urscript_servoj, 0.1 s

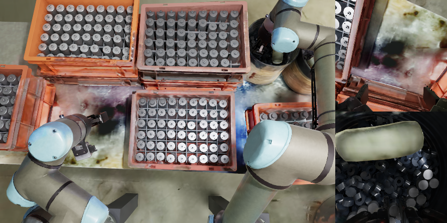R joints 76 -48 64 -102 -88 -84, 755 -336 99, -6 6 -100, -94 32 8, 17. L joints 58 -117 125 -111 -75 -48, 404 296 264, 33 12 -94, -33 94 0, 88. Camera 268 11 1013, 22 3 -97, 2 -100 -2
servoj([1.3349, -0.8378, 1.1091, -1.7808, -1.5306, -1.4659]) # right
rq_move(204) # right
servoj([1.0207, -2.0504, 2.1794, -1.9415, -1.3067, -0.8440]) # left
rq_move(0) # left

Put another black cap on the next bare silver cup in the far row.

servoj([1.3272, -0.8768, 0.9995, -1.6376, -1.5322, -1.4734]) # right
rq_move(255) # right
rq_move(1) # left
